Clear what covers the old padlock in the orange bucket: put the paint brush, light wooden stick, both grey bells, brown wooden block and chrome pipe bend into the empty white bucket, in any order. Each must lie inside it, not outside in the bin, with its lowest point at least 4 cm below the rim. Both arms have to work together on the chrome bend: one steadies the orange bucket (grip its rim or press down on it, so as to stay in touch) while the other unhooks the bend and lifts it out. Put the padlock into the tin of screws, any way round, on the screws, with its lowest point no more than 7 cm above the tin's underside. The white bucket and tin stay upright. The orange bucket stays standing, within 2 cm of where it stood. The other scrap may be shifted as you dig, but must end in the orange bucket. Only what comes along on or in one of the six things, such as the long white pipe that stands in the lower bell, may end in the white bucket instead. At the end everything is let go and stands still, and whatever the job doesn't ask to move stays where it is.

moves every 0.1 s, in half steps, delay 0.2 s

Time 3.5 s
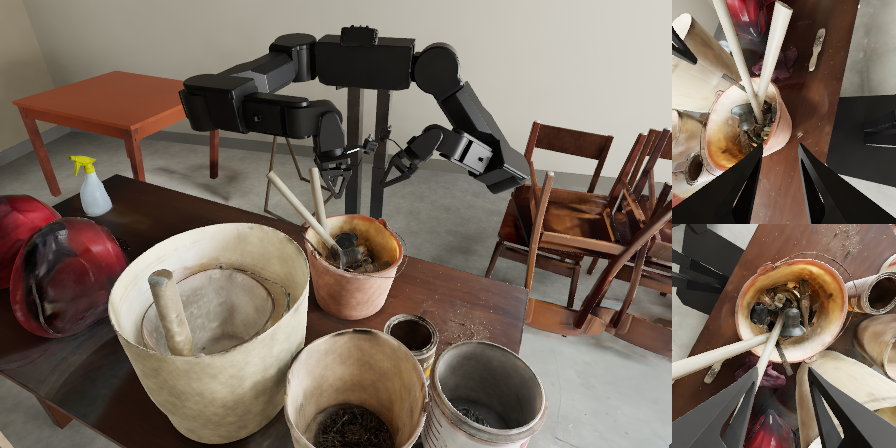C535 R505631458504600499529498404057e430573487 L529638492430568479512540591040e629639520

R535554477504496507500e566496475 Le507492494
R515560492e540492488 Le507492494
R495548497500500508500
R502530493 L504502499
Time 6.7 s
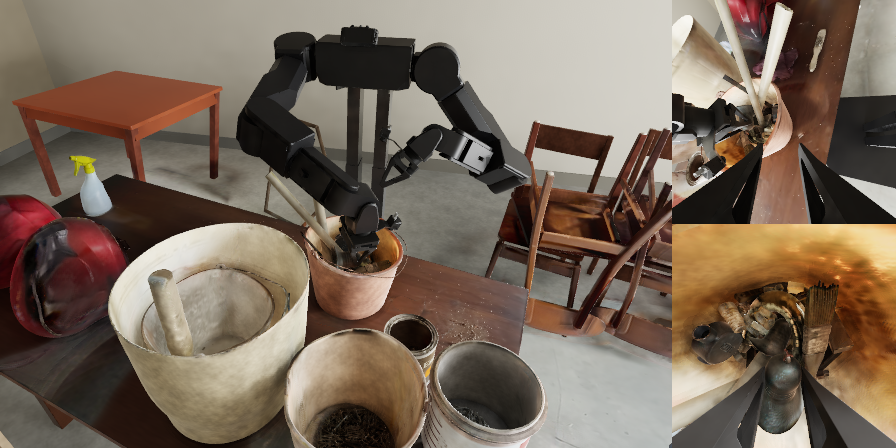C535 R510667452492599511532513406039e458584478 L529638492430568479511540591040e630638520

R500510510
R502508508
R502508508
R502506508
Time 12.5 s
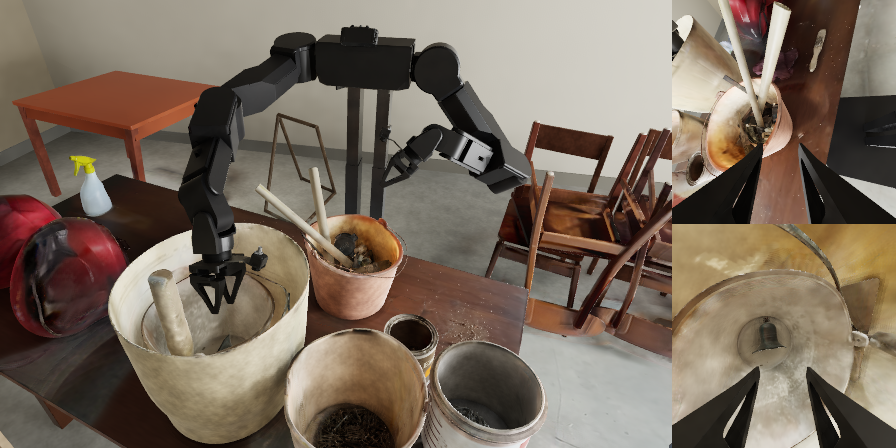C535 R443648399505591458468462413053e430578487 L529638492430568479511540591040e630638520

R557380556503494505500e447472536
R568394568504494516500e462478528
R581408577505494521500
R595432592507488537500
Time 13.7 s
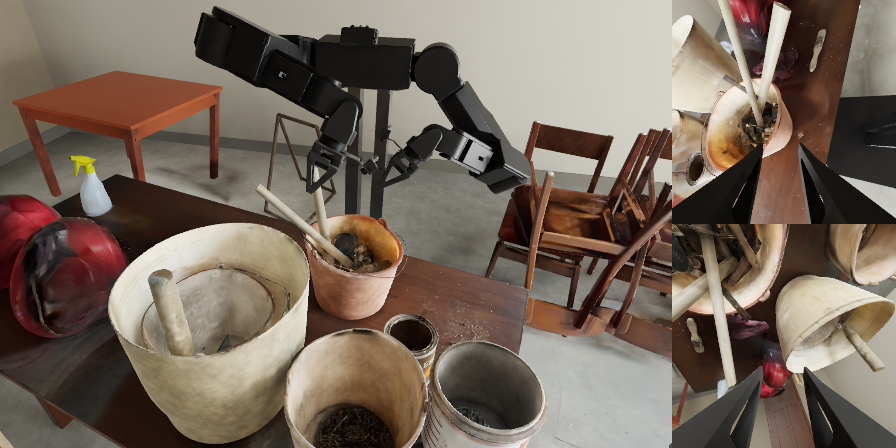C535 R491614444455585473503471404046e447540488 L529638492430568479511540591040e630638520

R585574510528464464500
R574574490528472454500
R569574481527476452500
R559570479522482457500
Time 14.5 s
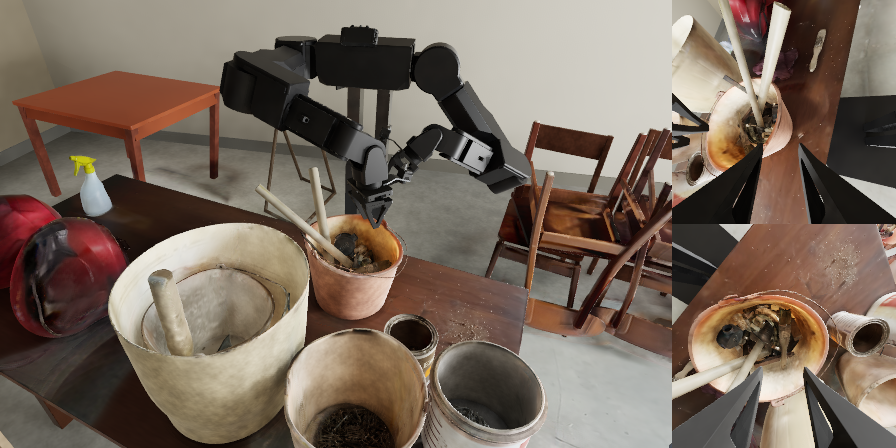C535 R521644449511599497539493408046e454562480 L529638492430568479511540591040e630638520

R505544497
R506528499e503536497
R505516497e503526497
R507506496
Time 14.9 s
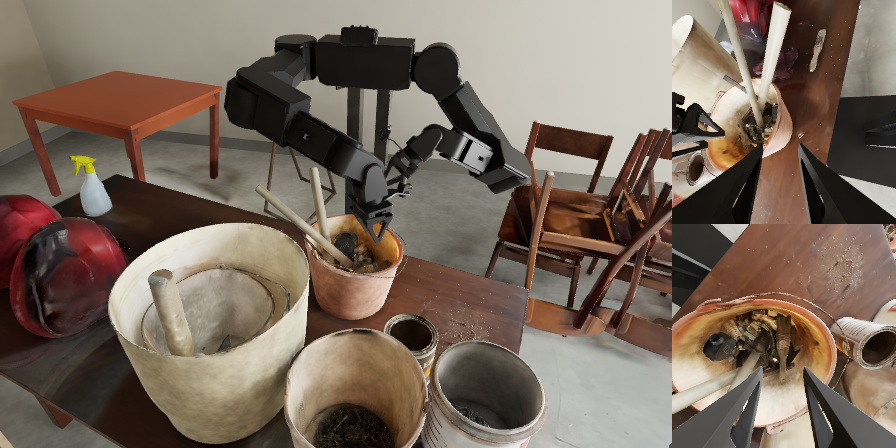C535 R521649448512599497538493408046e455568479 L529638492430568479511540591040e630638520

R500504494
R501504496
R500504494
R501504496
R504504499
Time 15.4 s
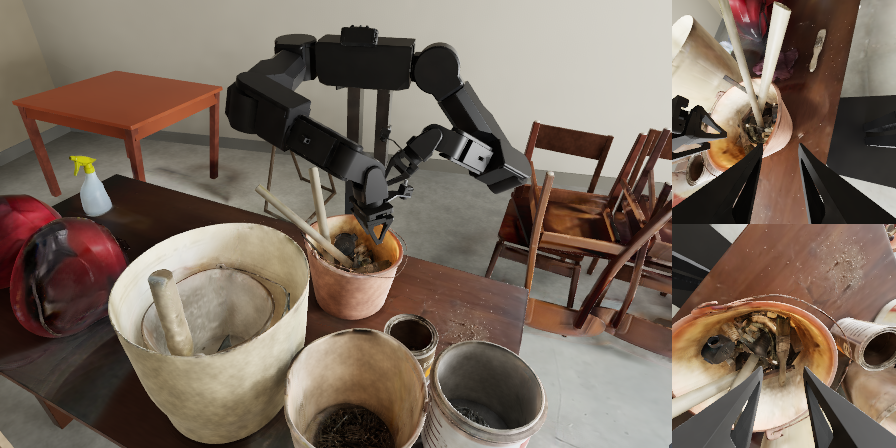C535 R521650448513599497537493407046e455570479 L529638492430568479511540591040e630638520

R504502501
hold
hold
hold
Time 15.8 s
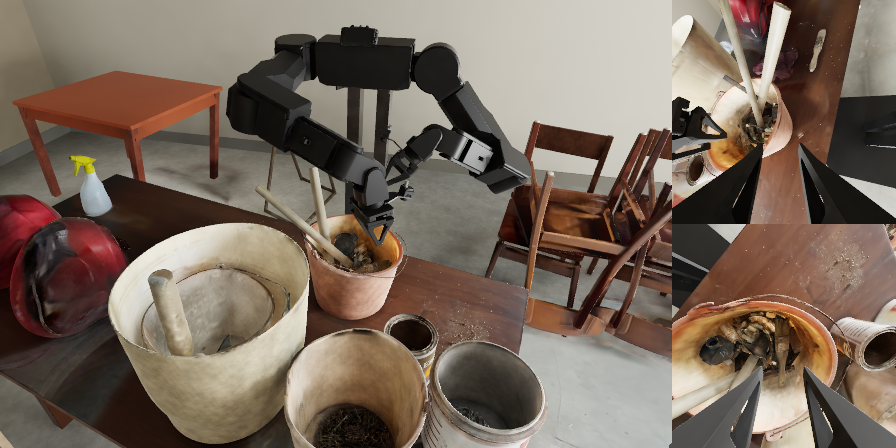C535 R522650448513599497537493407046e455571478 L529638492430568479511540591040e630638520

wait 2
R500530500504498499500
R501558498
R501578498506502500500
R502578501506502500500
R501568496e515558501
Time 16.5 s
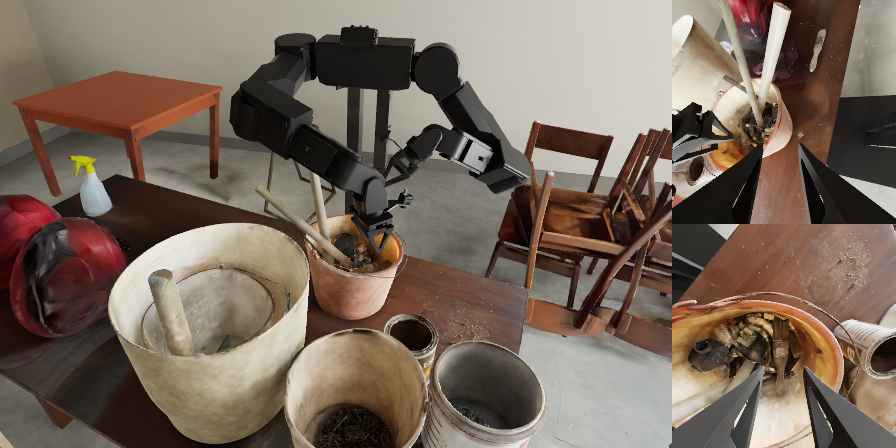C535 R523658447515599500538494408046e457577478 L529638492430568479511540591040e630638520

R500560498e511554503
R506546500
R508536498
R503518497
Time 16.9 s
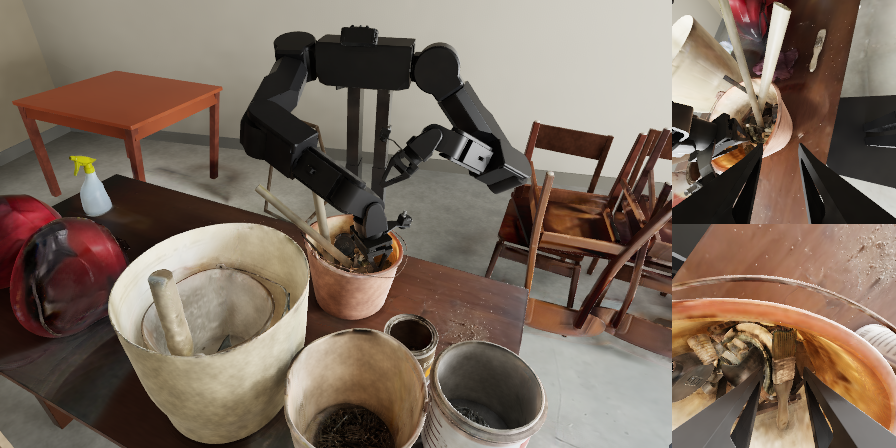C535 R523671448513599501537496407046e460586478 L529638492430568479511540591040e630638520

R500508500
R498500499500500500460
R498500499500500500460
R498500499500500502469
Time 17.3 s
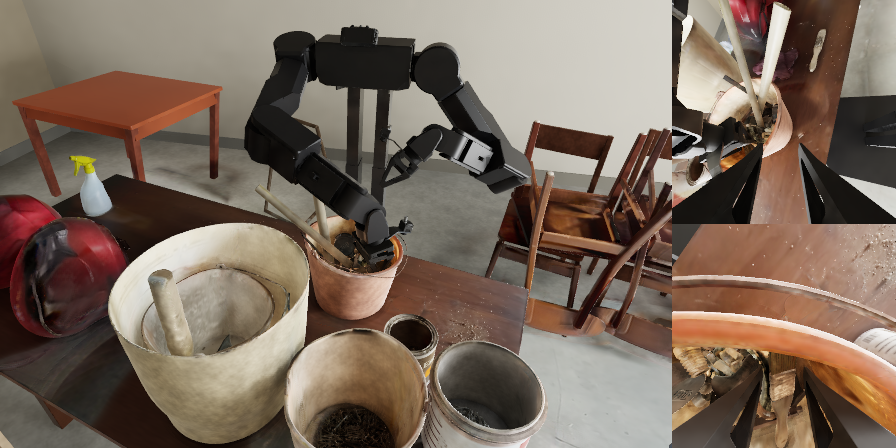C535 R524674447514599501537496407031e461589478 L529638492430568479511540591040e630638520

R498500499500500502473
R499500496498500500473
R499498496498500500473
hold
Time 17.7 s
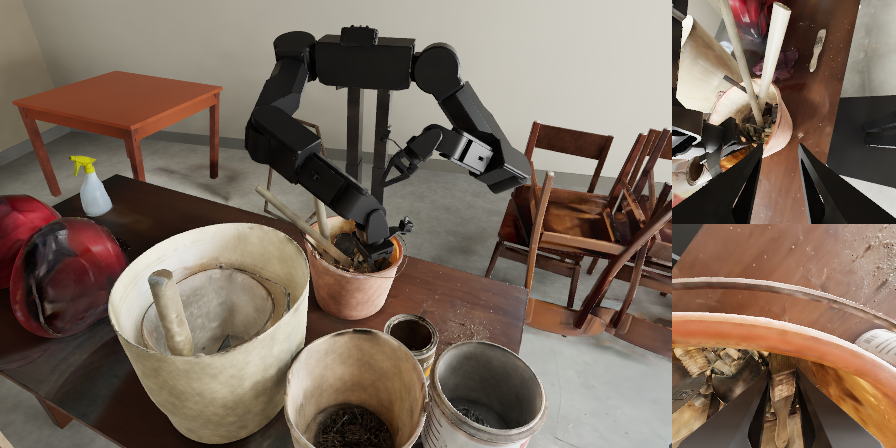C535 R524674448514599502538496408029e461588478 L529638492430568479511540591040e630638520

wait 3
R506472509
R512446516
R512418522498500500490
R507398521496504501490
R480384519489518507490e438444507
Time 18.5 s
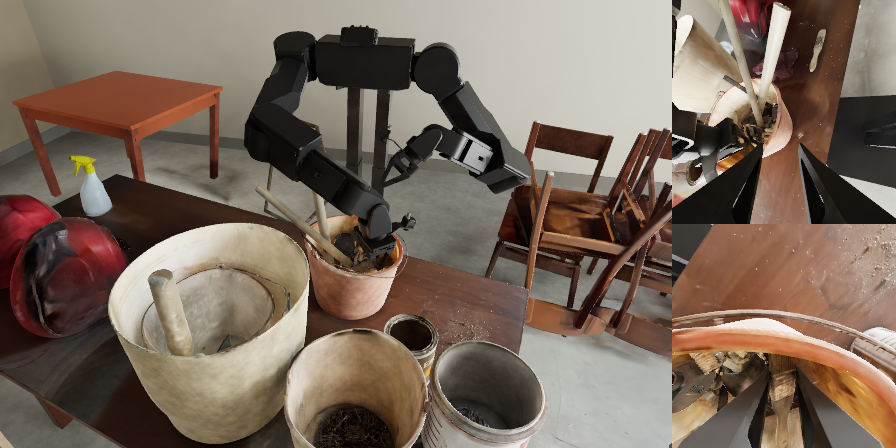C535 R525667449510599501534497406028e459585478 L529638492430568479511540591040e630638520

R454378515483530515490e425434512
R435376520483536515490
R430372515478538520490
R428380508479534514490
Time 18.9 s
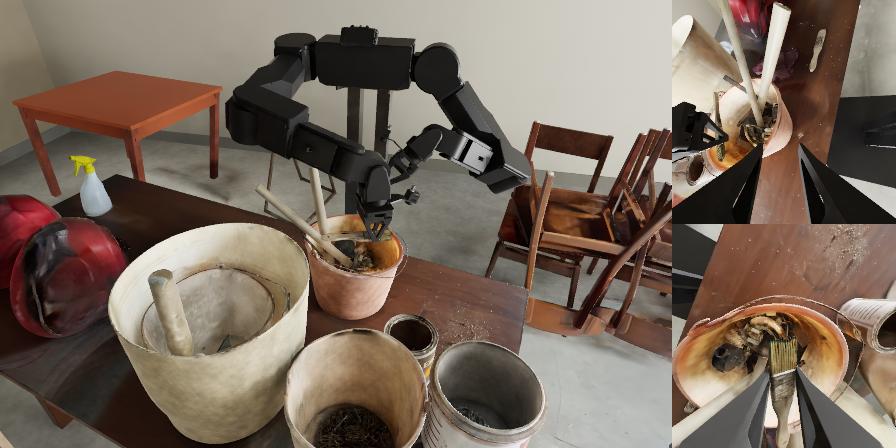C535 R516642450496599488506488401028e448570481 L529638492430568479511540591040e630638520

R421392497479530507490e446390538
R404412468479528499490e437398546
R388420445476522502490
R386452431481518490490
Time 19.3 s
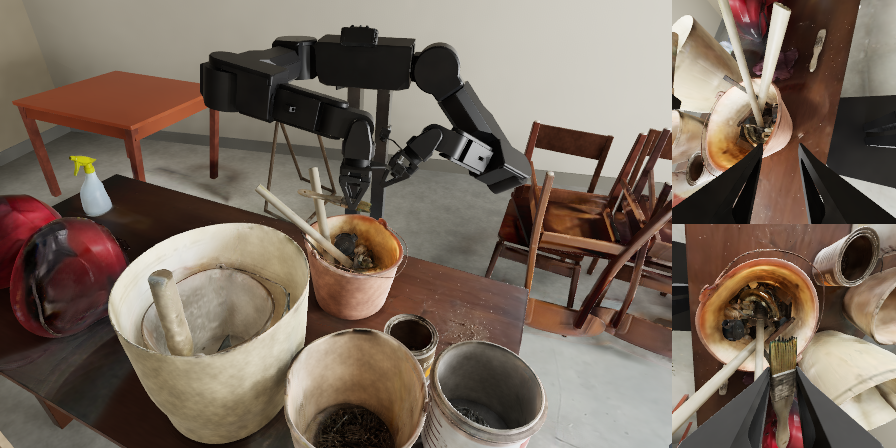C535 R504622447490597476487475404028e437557486 L529638492430568479511540591040e630638520

R388470423482512484490
R384478407483510480490e432500540
R382482399482508478490e439512536
R379492396482510478490
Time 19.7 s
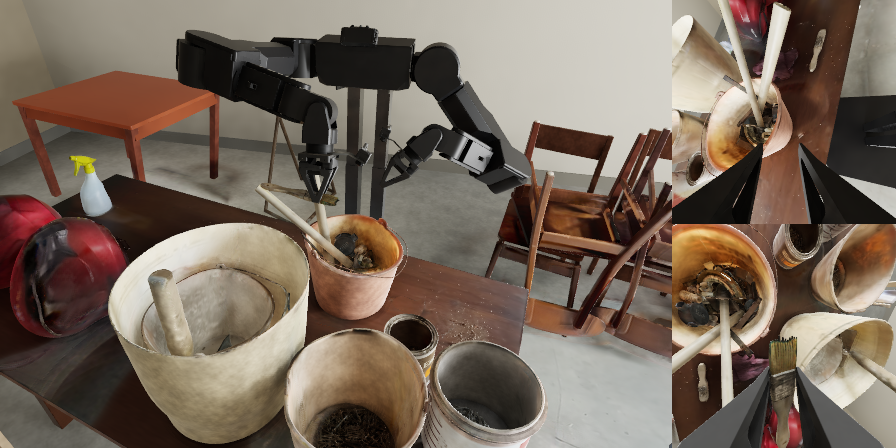C535 R486616433500593464479465409029e425550494 L529638492430568479511540591040e630638520

R380502398486512475490
R383530403490512476490
R386548405490512478490
R402582421497516480490
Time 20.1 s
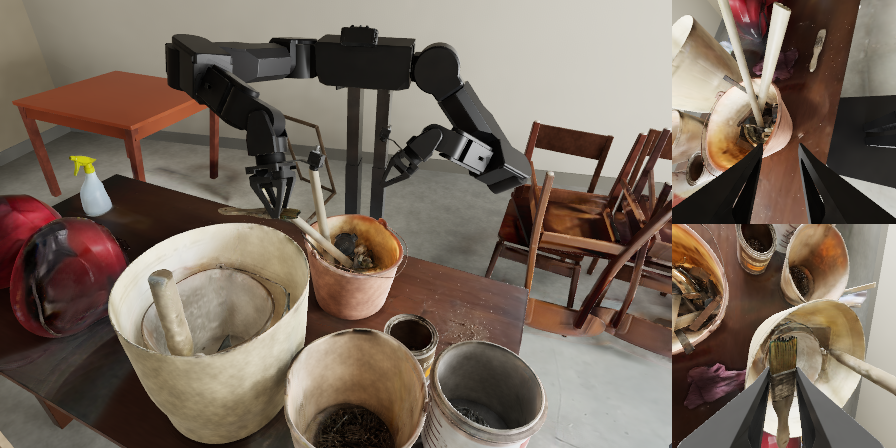C535 R467615413515587453473458413029e419555496 L529638492430568479511540591040e630638520

R420608435502516483490e519582470
R456630455507512488490e536590462
R482636467511512487490
R484628475509508494490
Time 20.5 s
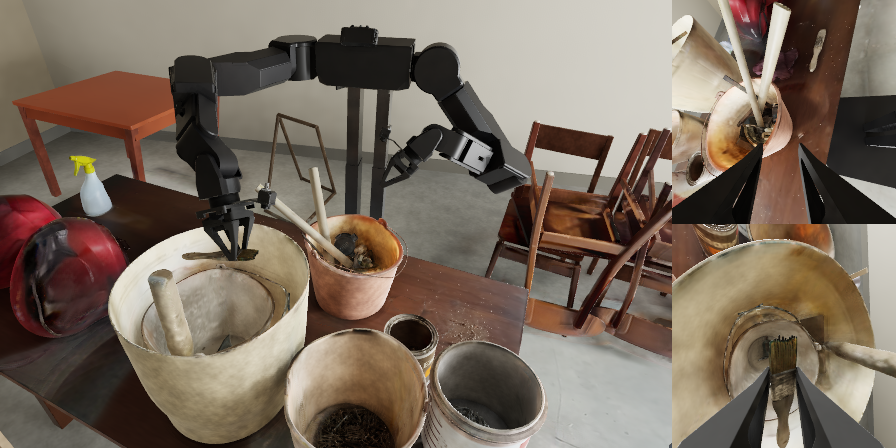C535 R452634400522584451462461416029e422567492 L529638492430568479511540591040e630638520

R476618479507510496490
R473608490506508499490
R475600498505508503490
R480578503505506503490
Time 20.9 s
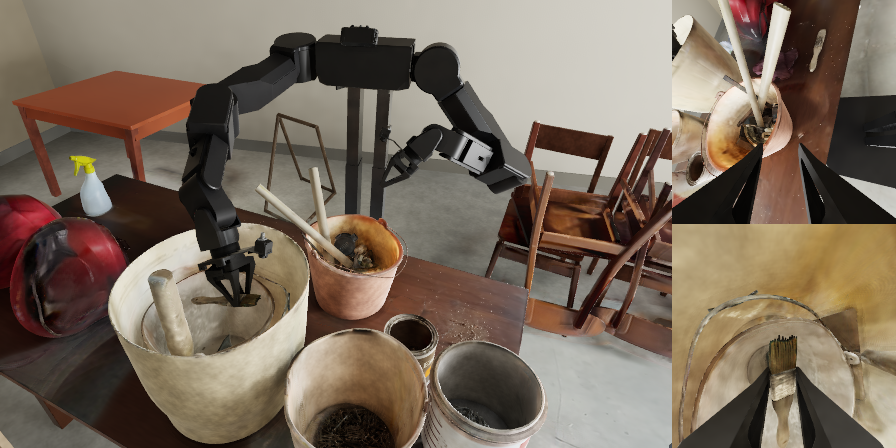C535 R451658396526584453457466416029e435582485 L529638492430568479511540591040e630638520

R488562503
R490534500
R488516503
R488506503500502502516
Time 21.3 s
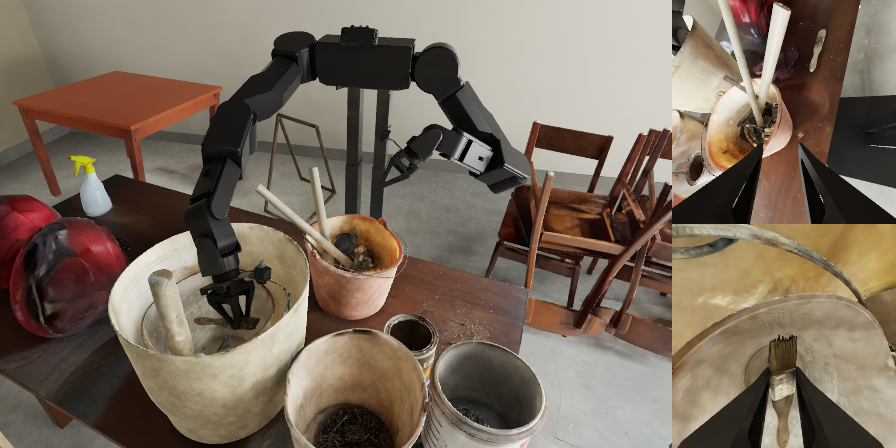C535 R451667395525585454456467416029e442587482 L529638492430568479511540591040e630638520

R491506504500500502516
R495506505502500500515
R497506505
R493504504
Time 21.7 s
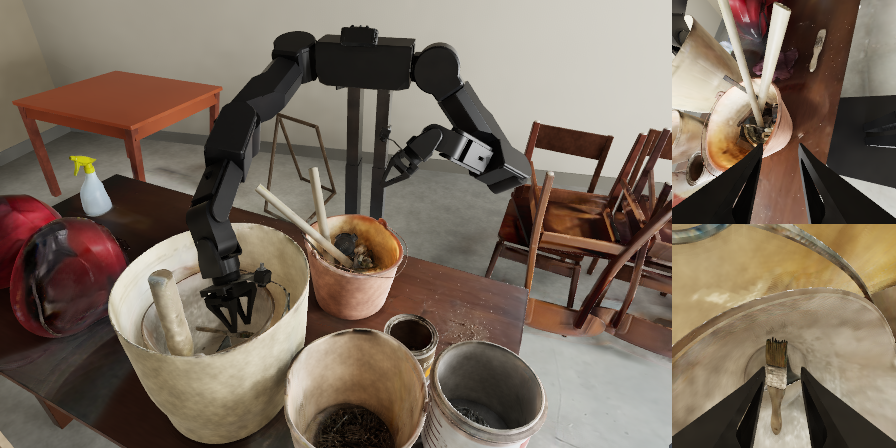C535 R450667395524585453456467416043e443588482 L529638492430568479511540591040e630638520

R495506503
R501504504
R501504504
R501504504
R499502502
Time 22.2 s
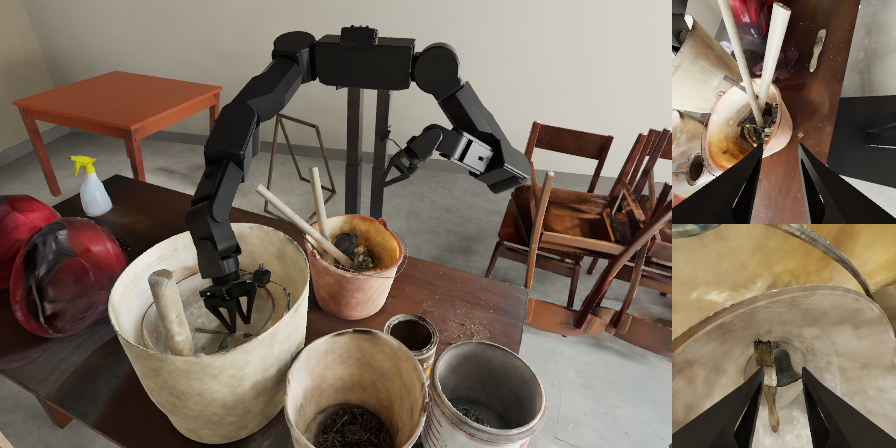C535 R450668395523585454456467417043e443588482 L529638492430568479511540591040e630638520

hold
hold
hold
R497468503 L484518492
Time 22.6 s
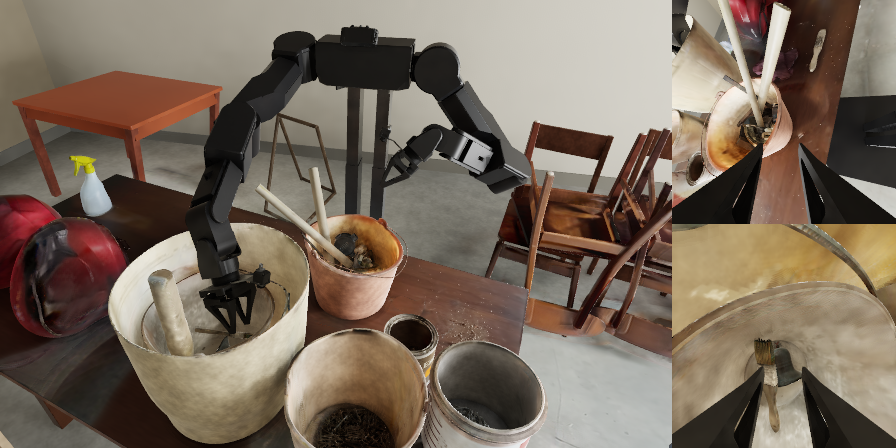C535 R450668396524585454456467416043e441587483 L529638492430568479511540591040e629639520

R497436503 L469536483
R502384501493490498500 L454548480
R513340486485484499500 L449552478
R529328485475474500500 L450550480
R530340488472466503500 L452548479
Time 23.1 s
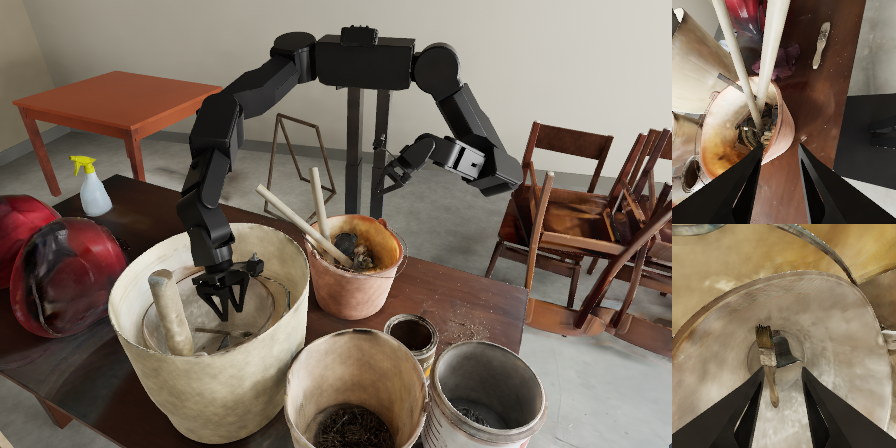C535 R446654398522586454458466416043e430580487 L523646488431568478512542590040e623644520

R546362520478454503500 L454542482
R561370537484448502500e461434532 L459538483
R582400566496442501500e472448528 L462532489
R604420579505442495500 L463528491
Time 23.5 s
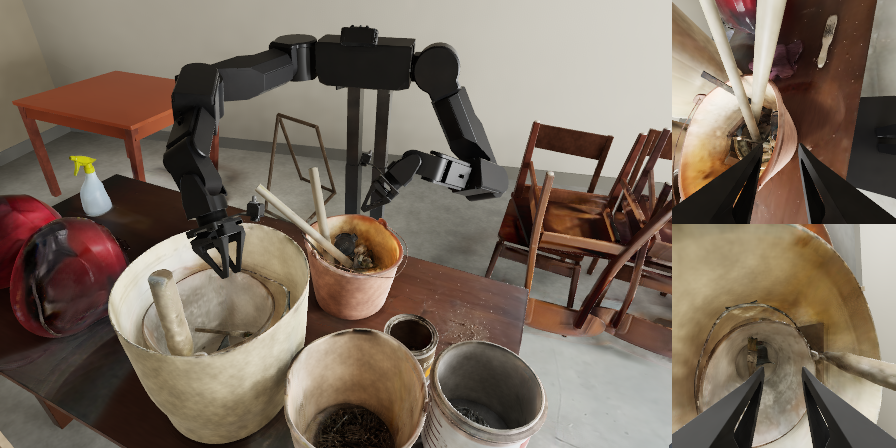C535 R454627402537580453488454412043e421564493 L515656485431569478512541591040e614651520

R607444593510440500500 L465526492
R604456594513442501500 L465524492
R602478596516444504500 L476514494
R606488595518448506500 L485504498
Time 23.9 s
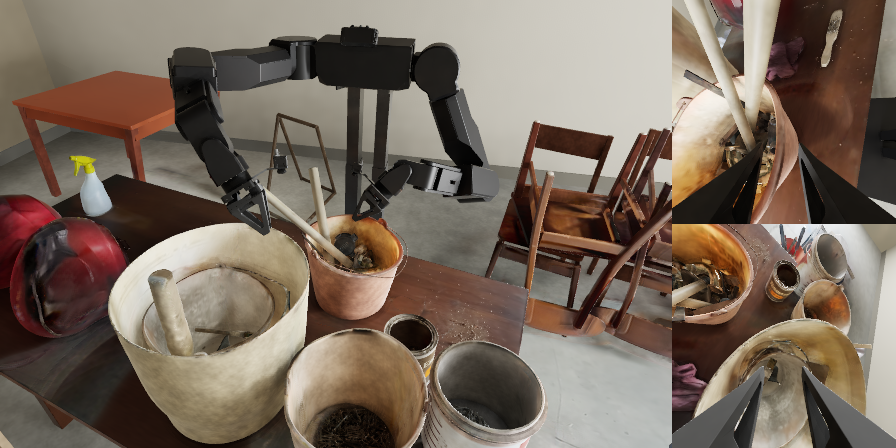C535 R470618419553581475517461409043e420558495 L510660483431569478511540591040e610653521

R623504595516452508500 L492498500500502500460
R623516589513458511500 L492498500500502500460
R616544578512472514500 L491498498500500502476
R611566565508484517500 L494500501501498504486
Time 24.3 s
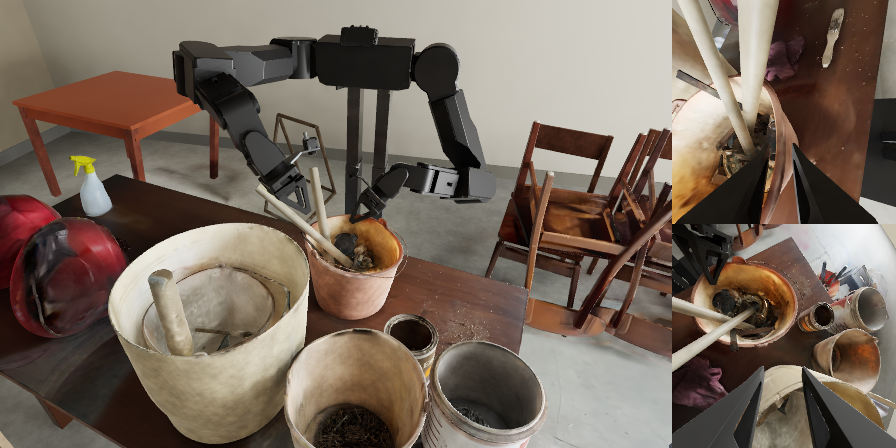C535 R489620436553585501544474414043e426555492 L509660482431569478513541590015e609654520

R599590552505496521500 L495500503502498501486
R592610545506506523500 L495502503502500501486
R574608539505506521500 L495500503
R564594536504504517500 L497502503
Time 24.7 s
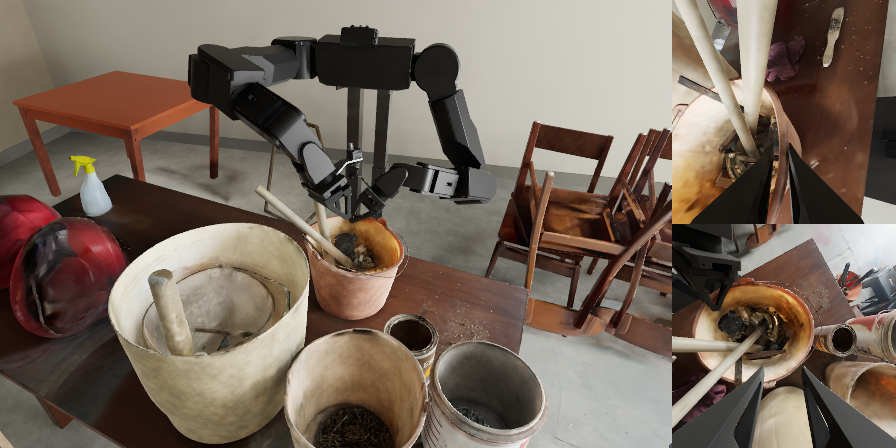C535 R509638445539592503545484412043e439559485 L509660482431569478513541590015e608654519

R541572523504502509500 L497502503
R523558517503496503500e520548489 L497502503
R509546504e505546495 L497502503
R511538501 L497502503
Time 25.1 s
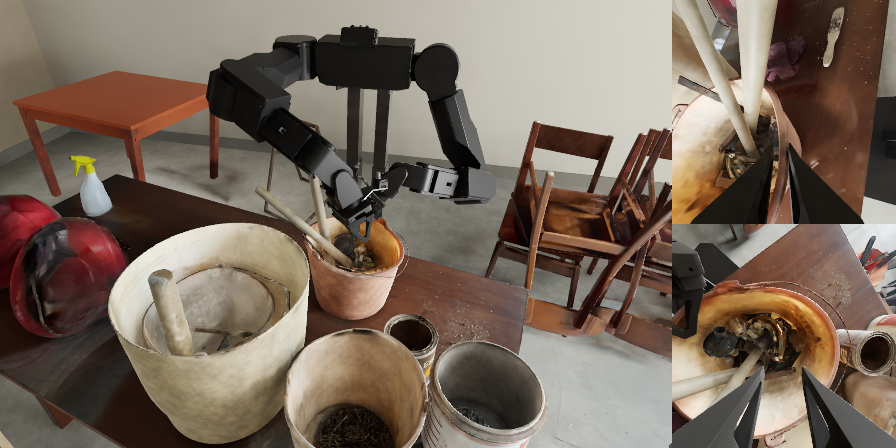C535 R514651449533594505545488412043e446566481 L509660482431569478513541590015e608654519

R508514490 L497502503
R508500490 L497502503
R508494492 L497502503
R508494492 L497502503
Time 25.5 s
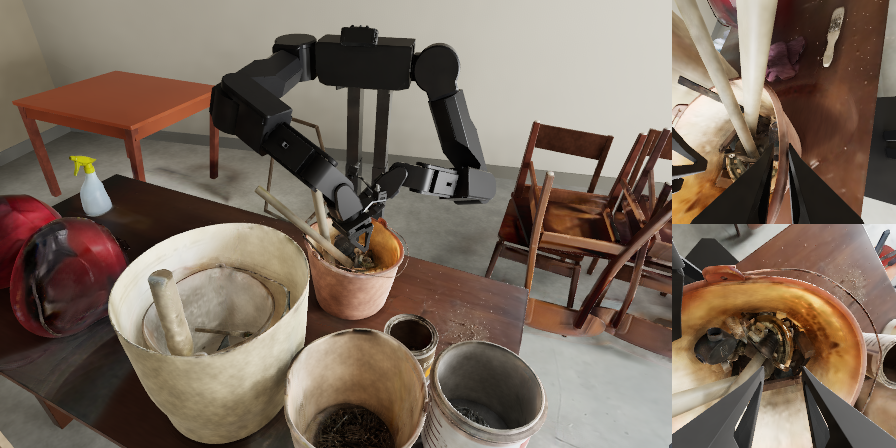C535 R514657450533594506545490411043e446571481 L509660482431569478513541590015e608654519

R509494494 L497502503
R509494494 L497502503
R509496494 L497502503
R507496496
R503498497
hold
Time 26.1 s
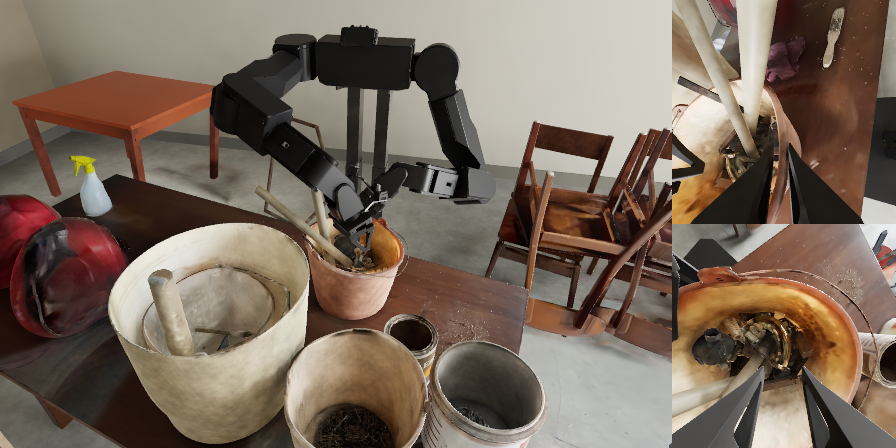C535 R515656449534594506545489412043e446571480 L509660482430569478513541590015e608654519

hold
R503526497502498500500
R505554495504496499500
R511580501506496500500
R510588506506498500500
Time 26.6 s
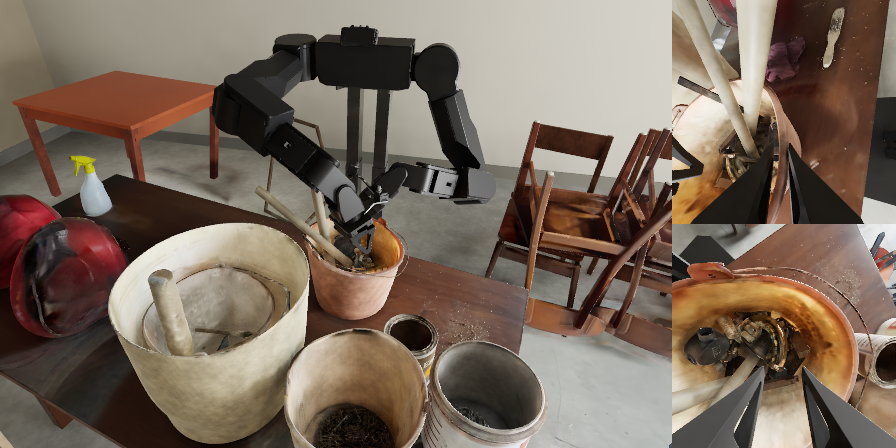C535 R516660447534594505547488413043e449574480 L509660482430569478513541590015e608654519

R512572505
R508562506
R510552506e517546502
R511548510e515546502
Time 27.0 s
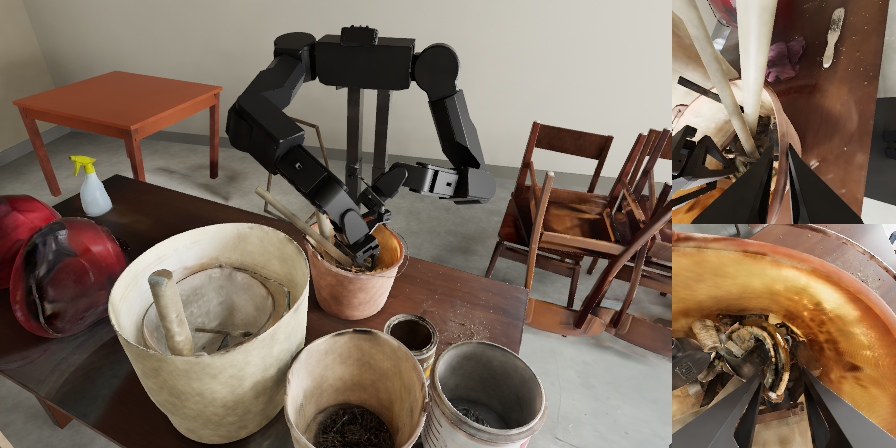C535 R519673448535593508548489413043e454583479 L509660482430569478513541590015e608654519

R511530510
R503512505
R499506502502500500460
R499506502502500500460
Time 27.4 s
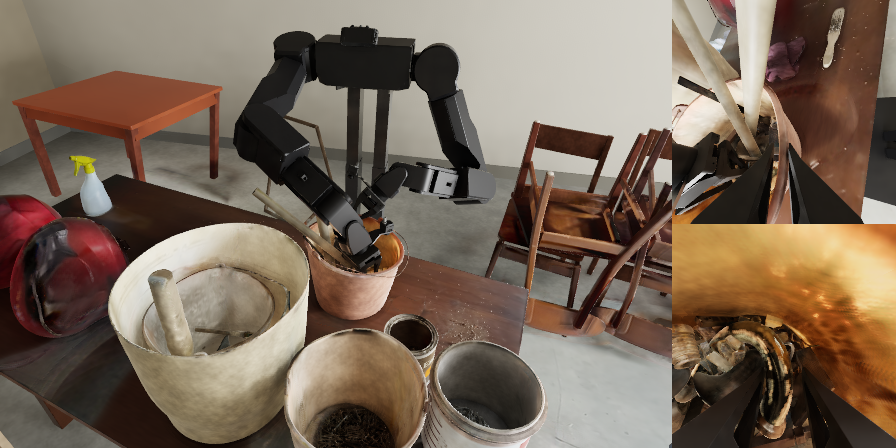C535 R520678448534594508548490413043e456588479 L509660482430569478513541590015e608654519

R501504496500502500471
R501504496500502500471
R501504496500502500471
R501504498
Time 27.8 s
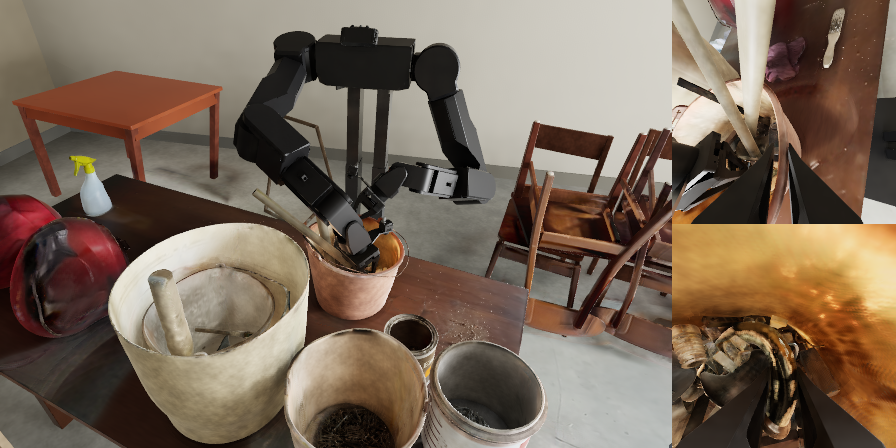C535 R520679450534594510549492413030e456588479 L508660482430568478512541590014e608654519

R501504498
R501504498
R501504498
R501504498
R501504498
R501504498
R501504498
R507494496500500492490
R511484493501500485490
R512472491501502479490
R514462488502504475490
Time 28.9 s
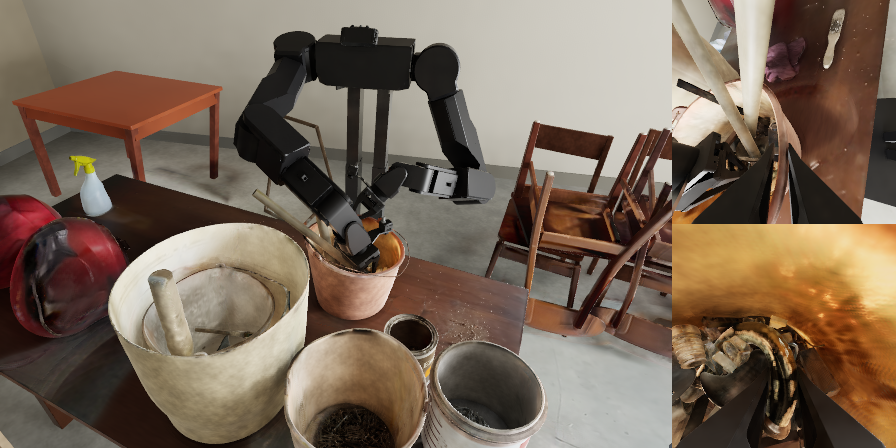C535 R521678450537592511550490414030e455589479 L508660482430568478512541590013e608654519

R515454486502504473490
R515448484502502473490
R504450491504500476490 L502504501
R499448486504500474490 L502504501
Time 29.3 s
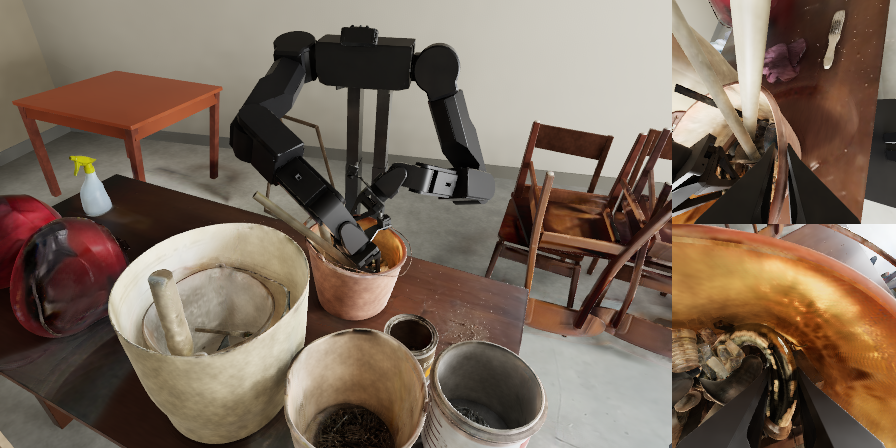C535 R524672447554584512545484412030e452589480 L508660482430568478512541590012e607654519

R498440484502500473490 L502502501
R500436484502502473490e465494509 L502504501
R495430487502500477490e461490510
R494424491503500481490 L502504501
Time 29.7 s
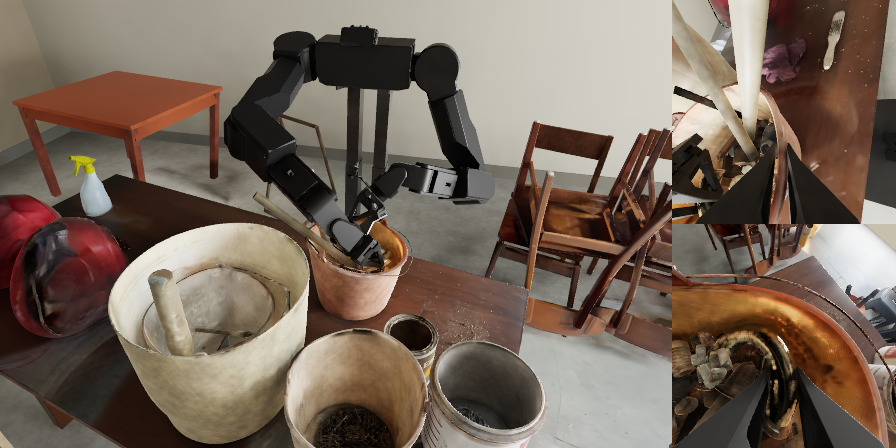C535 R526664445566573514542479412030e448587481 L508660482430568478512541590012e607654519

R490422494500500492490 L502502501
R488414495 L502502501
R493418498
R494434501496498501490
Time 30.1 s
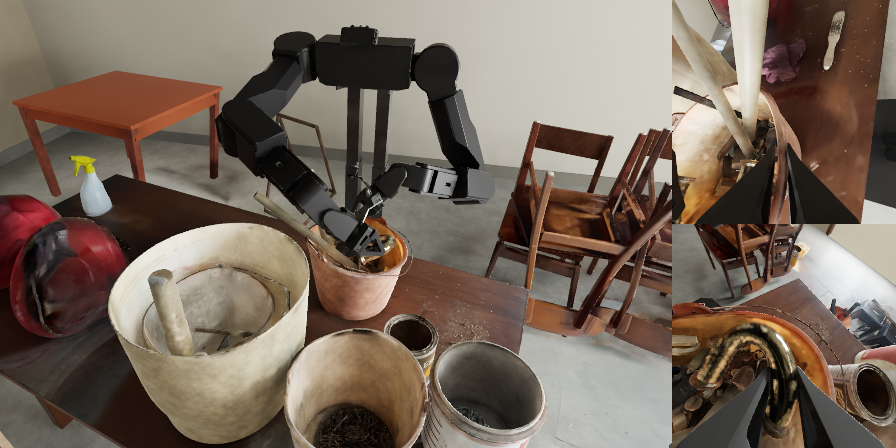C535 R525651443572568514539477411030e444584481 L508660482430568478512541590012e607654519

R493464506
R491480506
R493490506
R493490506
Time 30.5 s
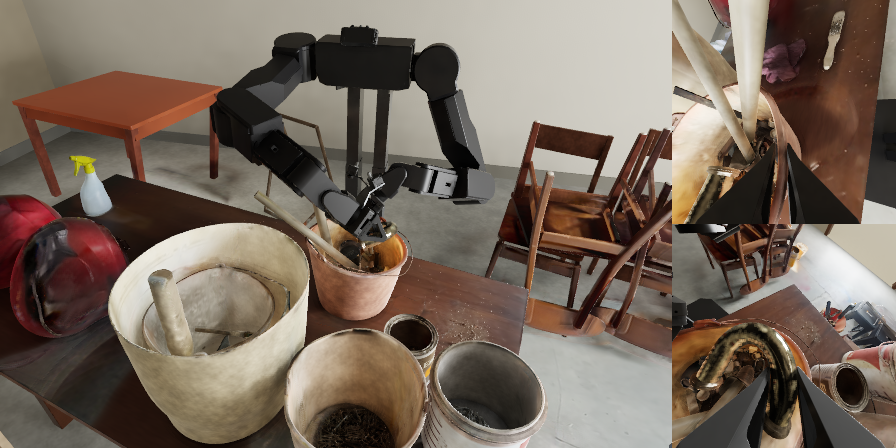C535 R525644443571569513539476411030e443579481 L508660482430568478512541590012e607654519

R493490506
R493490506
R495490503
R496492501
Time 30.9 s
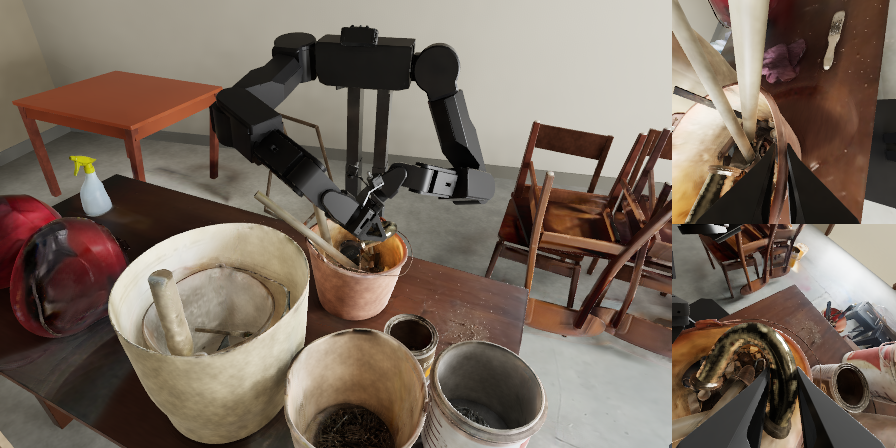C535 R525644443571569513540476411030e442579482 L508660482430568478512541590012e607654519

R500494502
hold
hold
hold
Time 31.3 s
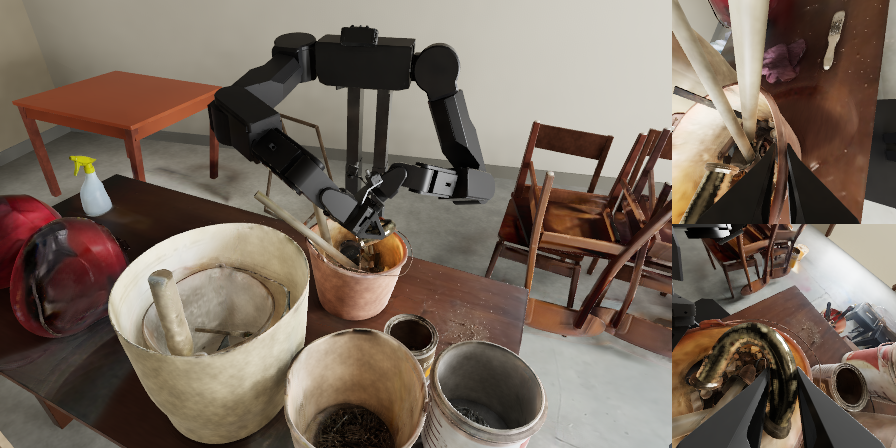C535 R525643443571569513540476412030e440577482 L508660482430568478512541590012e607654519

hold
R478478501496506509490
R455454503492512518490
R425420504484518527490
R411408508479522532490
R407408517478520536490
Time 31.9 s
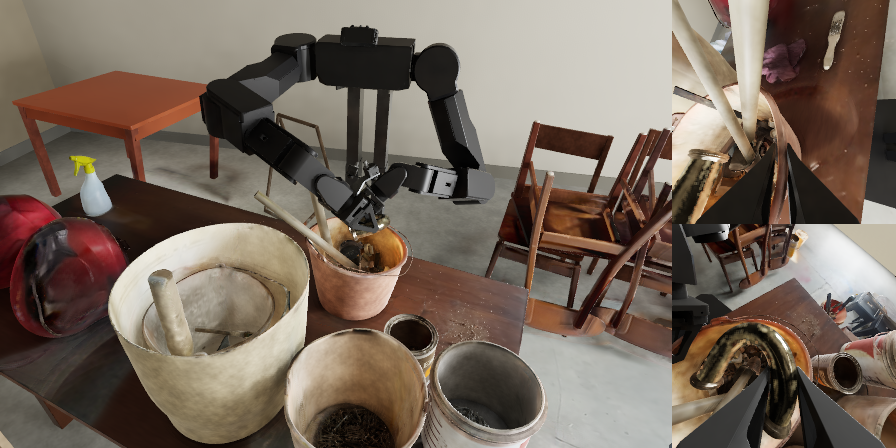C535 R517634442563577503533476409030e434569486 L508660482430568478512541590012e607654519

R409416516481520538490
R405426499479522538490e459420549
R398430478477526539490e468432547
R396444456480528534490
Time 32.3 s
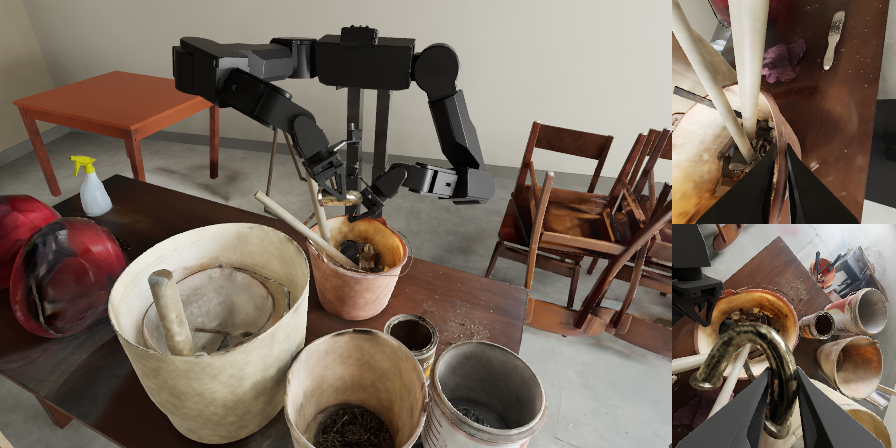C535 R497614442539590480525468408030e423550495 L508660482430568478512541590012e607654519

R398446439478526536490
R397464416478528534490
R390474397477532532490
R393488391479532530490e520510481
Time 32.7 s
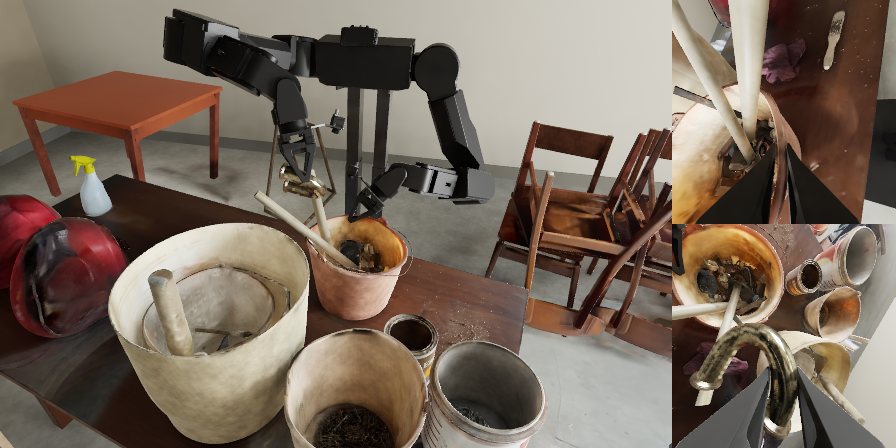C535 R478603433513591461519459411030e420540501 L508660482430568478512541590012e607654519

R399496391479530530490e526520471
R416524395484528518490 L502502501500500500526
R418558401488528517490 L502502501500500500526
R421590413491526513490 L502502501500500498521
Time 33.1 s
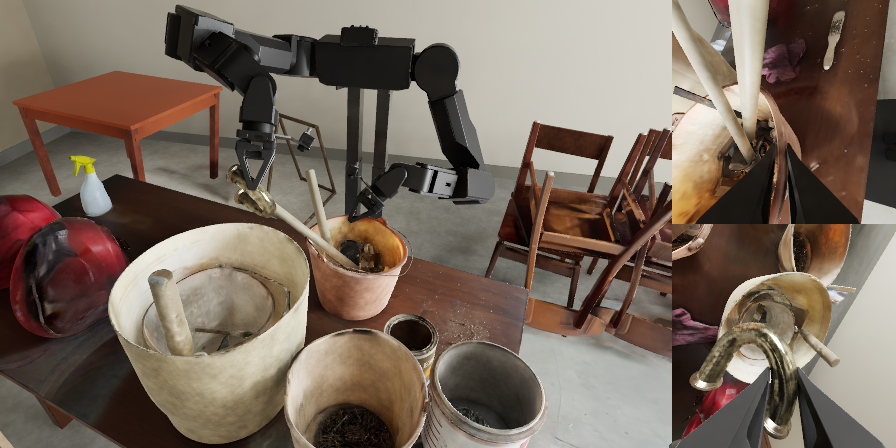C535 R457599413486583446511447416030e423541499 L508660482430568478512541591015e607654520

R424608424494522508490 L501498496
R434628442498520500490 L519478501
R444636450500518498490e527598458 L537462509
R453640458500514498490e532602461 L558440517496498501500
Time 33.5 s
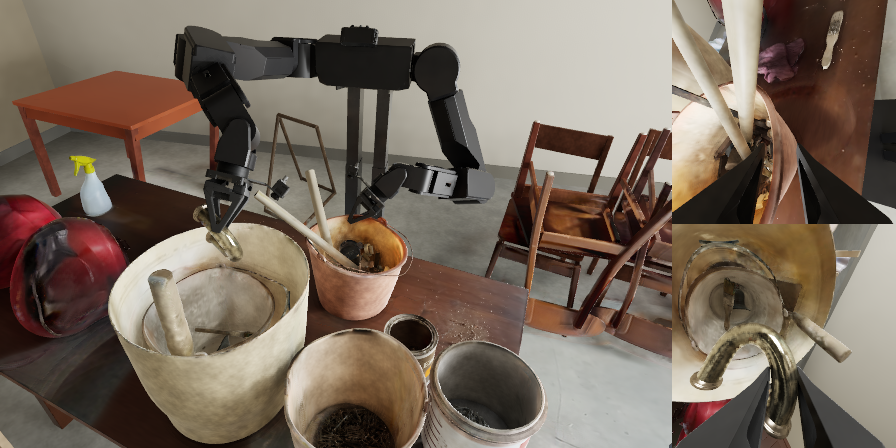C535 R442619396474578443501441419030e429555490 L509659484430568481512538591036e611653520

R459642461500514492490 L570428518494494500500
R465628465499512496490 L569422530494492500500
R464620470500512500490 L564420536494490500500
R468612485503510503490 L549436531494494500505
